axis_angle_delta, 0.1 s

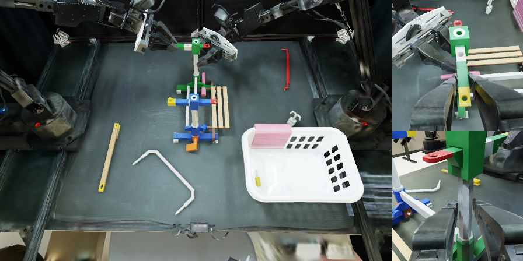R 157 12 137, -70 71 -1, 71 70 0, 14. L 158 74 201, -3 -87 -48, -100 2 2, 11. Camera -399 -5 674, 50 2 -87, 1 -100 -2

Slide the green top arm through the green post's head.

right position: 0.0 0.0 0.0; gripper: 0.0
left position: 0.0 -0.9 -0.1; rotation: -0.55 -0.83 -0.09 0.4; gripper: 0.0
